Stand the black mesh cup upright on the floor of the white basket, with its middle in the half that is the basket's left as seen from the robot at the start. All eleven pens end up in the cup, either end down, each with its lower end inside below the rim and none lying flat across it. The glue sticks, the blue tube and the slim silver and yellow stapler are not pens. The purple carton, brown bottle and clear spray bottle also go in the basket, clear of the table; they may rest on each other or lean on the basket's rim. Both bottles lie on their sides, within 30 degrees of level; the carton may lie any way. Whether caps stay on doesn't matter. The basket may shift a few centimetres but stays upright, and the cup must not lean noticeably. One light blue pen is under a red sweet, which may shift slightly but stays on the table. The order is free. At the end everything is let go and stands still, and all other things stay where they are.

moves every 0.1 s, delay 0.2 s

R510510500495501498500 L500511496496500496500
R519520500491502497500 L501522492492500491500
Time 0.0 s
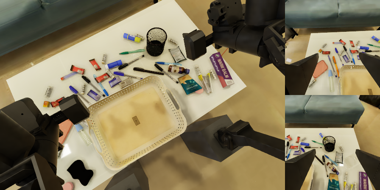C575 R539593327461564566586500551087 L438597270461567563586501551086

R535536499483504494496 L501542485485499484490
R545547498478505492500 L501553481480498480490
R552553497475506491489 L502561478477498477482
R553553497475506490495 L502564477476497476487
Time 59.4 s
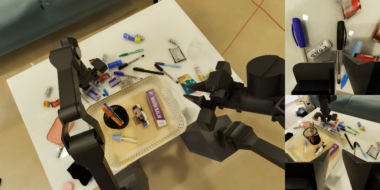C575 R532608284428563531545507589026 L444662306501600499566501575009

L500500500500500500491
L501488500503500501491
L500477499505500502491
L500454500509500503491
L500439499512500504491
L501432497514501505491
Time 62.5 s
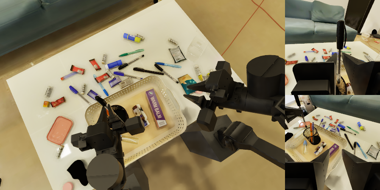C575 R532608284428563531545507589026 L474612273480529593596485525010

L503543497
L502537497
L501530498
L501516499501500500517
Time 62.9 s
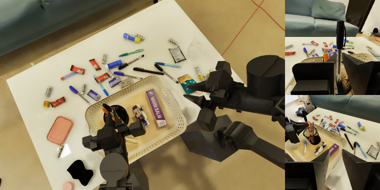C575 R532608284428563531545507589026 L474626271479529593595485526010

L500505499501499500517
L500500500500499500509
hold
hold
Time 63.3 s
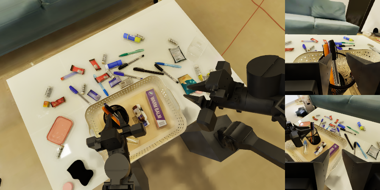C575 R532608284428563531545507589026 L475632271479528594595485526027

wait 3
L500488497
L501479494
L495462494494499497500
L489451496490499494500
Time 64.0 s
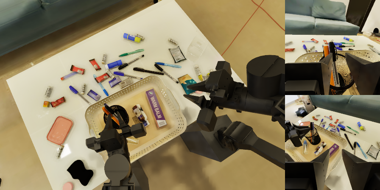C575 R532608284428563531545507589026 L475629270479529593595485526027

L474467509480496487500
L463491522472494483500
L455510529468490481506
L454520531468489482506
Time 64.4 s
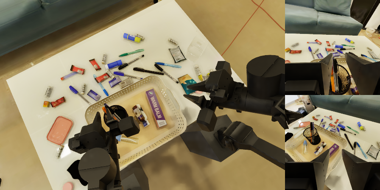C575 R532608284428563531545507589026 L467615272479549585592479534027

L453528531470488484500
L453533530471488486500
L456537529474489489500
L458539528475489491500
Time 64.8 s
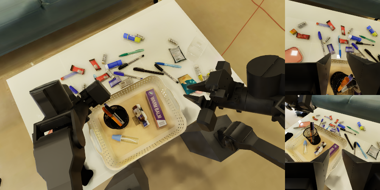C575 R532608284428563531545507589026 L449625284485584551579479558033

L461540526478490493500
L464539524480490494500
L473529517486493496500
L482520511490495498500
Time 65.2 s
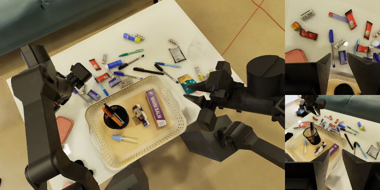C575 R532608284428563531545507589026 L433641295491598518567493574033

L492508506496498499500
L497502502
hold
hold
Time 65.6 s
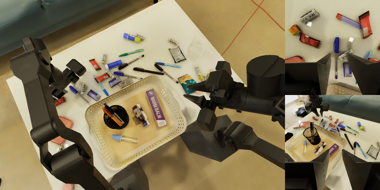C575 R532608284428563531545507589026 L426648298493600506562500578033

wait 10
L500512501
L498523502
L498528502
L499526503
L499520502
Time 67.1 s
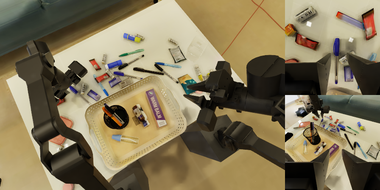C575 R532608284428563531545507589026 L426654299493600506562500578033

L499517501
L499509500500500500467
L500504500499501500467
L500501500499501500482
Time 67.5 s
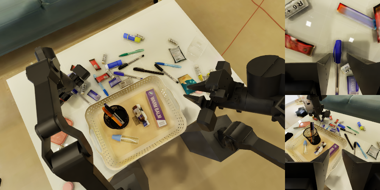C575 R532608284428563531545507589026 L426662299493600506562500578025

L500501500500500500489
L500501500500500500490
L501501500500500500490
hold
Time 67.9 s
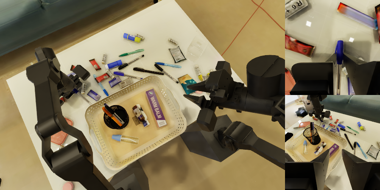C575 R532608284428563531545507589026 L426662299493600506563500578011

hold
L499489501502500501490
L499477501504500502490
L498457503508500504490
L496442504511500506490
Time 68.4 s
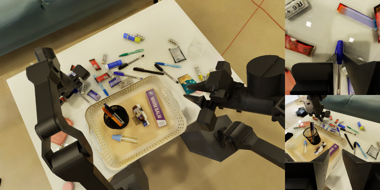C575 R532608284428563531545507589026 L426660300492599507563500578011

L500433503514502507490
L503432500515503507490
L513434494518507507490
L520437488521510508490
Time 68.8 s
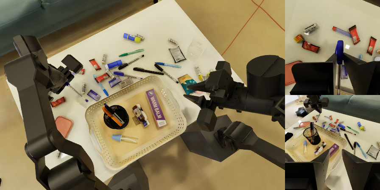C575 R532608284428563531545507589026 L425638302484596523564492576011

L528441483523513510490
L532443481525513511490
L540452477527512512490
L544458473528512514490
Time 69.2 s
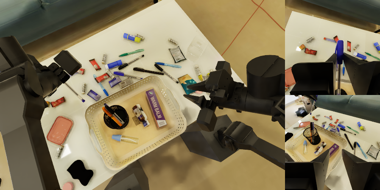C575 R532608284428563531545507589026 L433613297480583552576480562011

L550469470528511516490
L553477467528510517490
L553487467526508515490
L550494468524505515490
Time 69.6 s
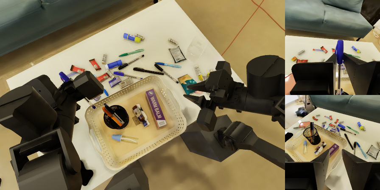C575 R532608284428563531545507589026 L452597287478552582589476539011

L537499476517503511490
L524501483512501507490
L511499491506501503490
L504500497
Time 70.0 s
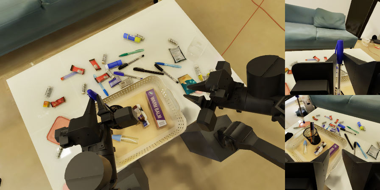C575 R532608284429563531545507589026 L469595276478523595595483526011

L499498499
L500498500
hold
hold
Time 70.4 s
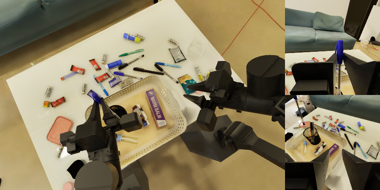C575 R532608284429563531545507589026 L471595275478519596595484525011

L500509499500499500509
L501519499
L502530499
L501534498
L501536498
L501537498
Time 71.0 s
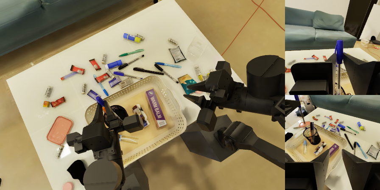C575 R532608284429563531545507589026 L472603274478519596595485525012

L501537498
L501537498
L501530499
L501525499
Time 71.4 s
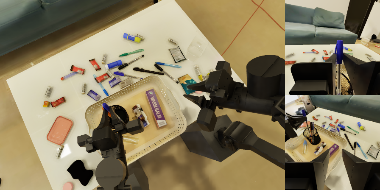C575 R532608284429563531545507589026 L473618273478519596596485525012

L500512499500499500515
L499504499500499500515
L499500500500499500509
hold
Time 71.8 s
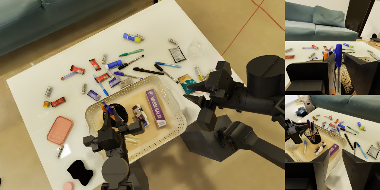C575 R532608284428563531545507589026 L473626273477519595595485526024

hold
hold
hold
hold
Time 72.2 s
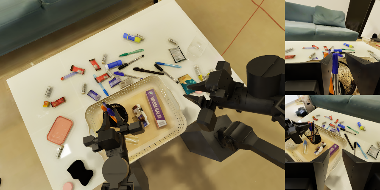C575 R532608284428563531545507589026 L473626273477519595595485526027

hold
L500487496
L501476492498500499500
L495465502486499494500
L489462513473499488500
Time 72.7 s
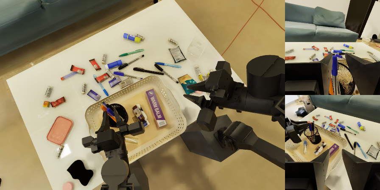C575 R532608284428563531545507589026 L473622272477519595595485526027

L484475526467498485500
L482498533463497484500
L479520539461495484500
L478532540460494484500
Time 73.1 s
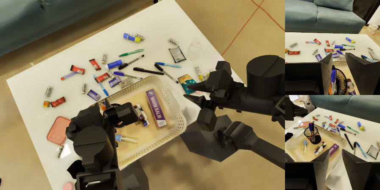C575 R532608284428563531545507589026 L468612279480556581592481536027

L478546540463494486500
L479552539466494488500
L481555536471495491500
L483554532474495492500
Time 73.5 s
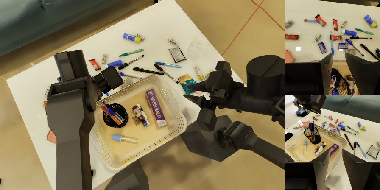C575 R532608284428563531545507589026 L459626294490592538584487552027

L487541523482496495500
L492529515488498497500
L496513507495499498500
L499503503
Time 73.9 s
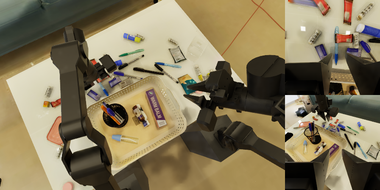C575 R532608284428563531545507589026 L454646305498600507580497560027

hold
hold
hold
hold
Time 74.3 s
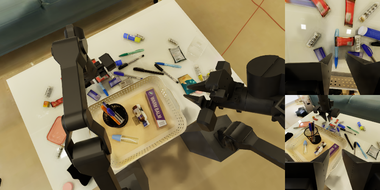C575 R532608284428563531545507589026 L453648307499600504580498560027

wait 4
L501513499498500500500
L501524498496500500500
L503530498496501499500
L502528499497501499500
L501521500
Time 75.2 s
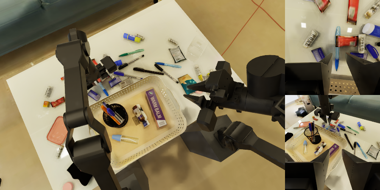C575 R532608284428563531545507589026 L454654306500600501580500560027

L500517500
L500509500499500500473
L500503500499500500473
L499501500500500501487
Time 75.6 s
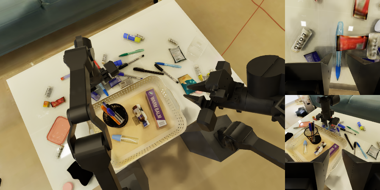C575 R532608284428563531545507589026 L454662305500600499580500560020

L499502500500500500493
L499501500500500500493
L500500500500500500493
hold
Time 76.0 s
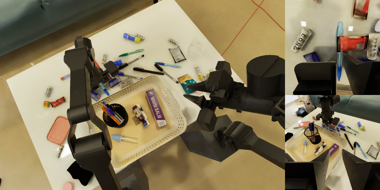C575 R532608284428563531545507589026 L454662306500600499580501560007

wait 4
L495499496
L490497493
L489489494502499501493
L491480497504499501494
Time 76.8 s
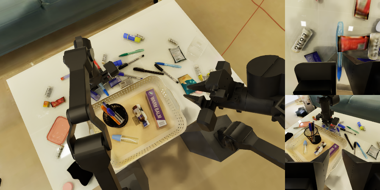C575 R532608284428563531545507589026 L453662305500600499580501560007

L492460502509498502494
L490443504513497503494
L489432502515497504494
L490429500516498505494
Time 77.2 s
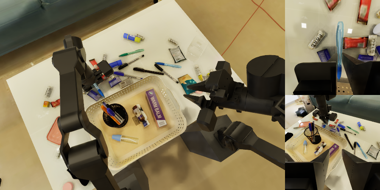C575 R532608284428563531545507589026 L449652304498600506579498561007

L497429491517501508494
L503431483519504511494
L516440473526507513494
L524449466531509515494
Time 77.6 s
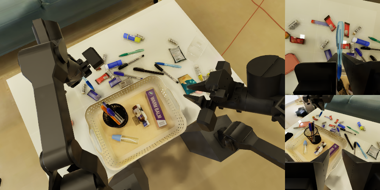C575 R532608284428563531545507589026 L446625302490596528579491561007

L533463462536510516494
L538476459537510515494
L541490458536510515494
L542496458534508514494
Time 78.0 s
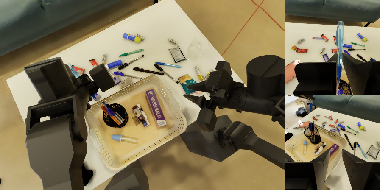C575 R532608284428563531545507589026 L457607289479571567588484545007

L532500469526506510494
L523500478518504507494
L510499489509501504494
L503498496504500501494
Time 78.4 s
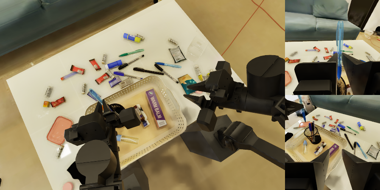C575 R532608284428563531545507589026 L471606275479535591595484528007

L499498499
L500498500
L501497500
L500497500
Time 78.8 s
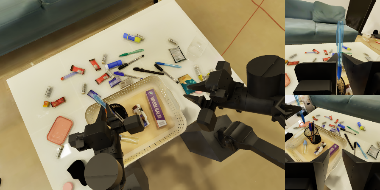C575 R532608284428563531545507589026 L473606273479530593595485527007

L500498500
hold
hold
hold
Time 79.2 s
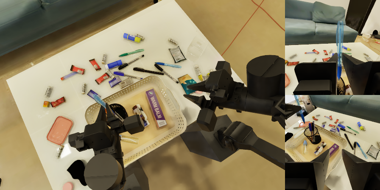C575 R532608284428563531545507589026 L473605273479529593595485526007

hold
L500511499500500500509
L501523498
L502534498
L502538498
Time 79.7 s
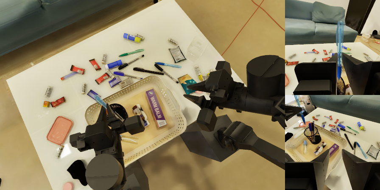C575 R532608284428563531545507589026 L473610273479529593595485526007

L501540497
L503541497499499500500
L503535498
L501529498
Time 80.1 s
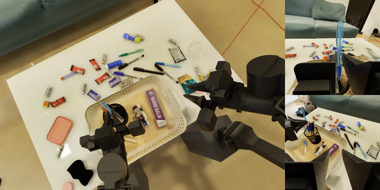C575 R532608284428563531545507589026 L474623272479529593595485526007

L500515499500500500520
L501505499500500500520
L500500500500500500510
hold
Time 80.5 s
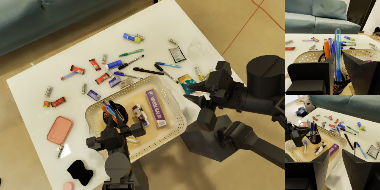C575 R532608284428563531545507589026 L474632271478530593595486527023

hold
hold
hold
hold
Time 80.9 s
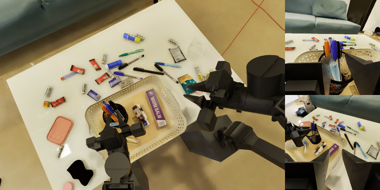C575 R532608284428563531545507589026 L474632271478530593595486527026

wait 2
R494508508499498495500 L501488497
R488516516498497490500 L502476494
R477526529497495482500 L500458486498499501500
R469537538495494476500 L497447478496499501500
R465540542495492474500 L486453462487496502500
R465540543494492473500 L478464451480494502500
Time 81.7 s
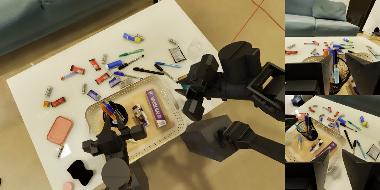C575 R525616292440576524541504591026 L475620267477531592595486528026

R465540543493491473505 L474472444476494503500
R466540543492491473505 L473476443475494504500
R466538542491491475505 L473480445476494505500
R467536540491491476500 L474480447478494504500
